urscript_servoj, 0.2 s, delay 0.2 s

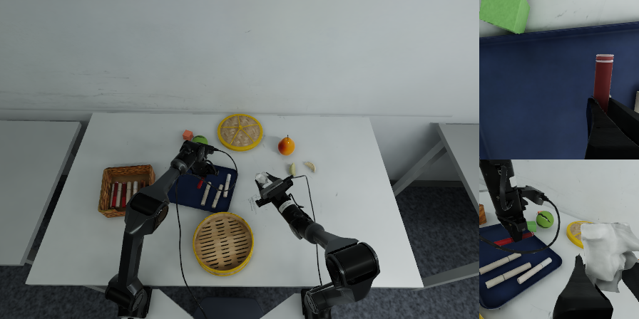R joints 19 90 -30 -15 -44 -1, 372 -124 177, 84 50 -23, 54 -83 16, 43. L joints -22 130 -110 -1 66 -4, 456 107 59, 13 -7 -99, -32 -95 2, 13. Camera -103 -31 1045, 54 -1 -84, 1 -100 2
servoj([0.3240, 1.5625, -0.5189, -0.2607, -0.7608, -0.0122]) # right
rq_move(146) # right
servoj([-0.3830, 2.2737, -1.9279, -0.0129, 1.1440, -0.0661]) # left
rq_move(222) # left

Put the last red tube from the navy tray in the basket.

servoj([0.4378, 1.6572, -0.5755, -0.2279, -0.7942, -0.0389]) # right
rq_move(158) # right
servoj([-0.3563, 2.1003, -1.8789, -0.0996, 1.2404, -0.0729]) # left
rq_move(255) # left
